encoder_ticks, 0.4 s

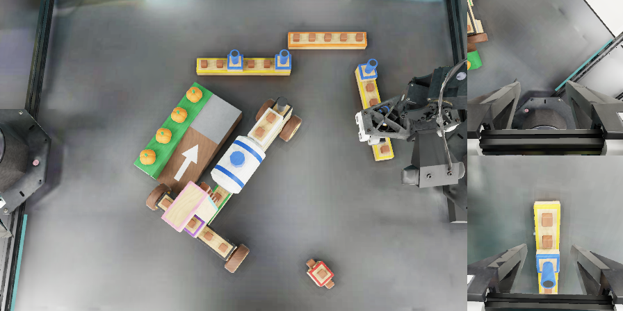R joints -18 -16 57 0 48 -115, 61 -267 59, 1 2 -100, -14 99 2, 49. L joints -45 -31 24 0 85 0, -165 297 291, -15 -15 -98, -72 70 0, 49. Camera -167 -22 774, 25 5 -97, 3 -100 -4
1848,1865,2697,2046,2591,740,49,1539,1693,2322,2048,3012,2046,49

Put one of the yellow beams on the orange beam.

1856,1871,2701,2048,2590,740,50,1539,1693,2322,2048,3012,2046,50
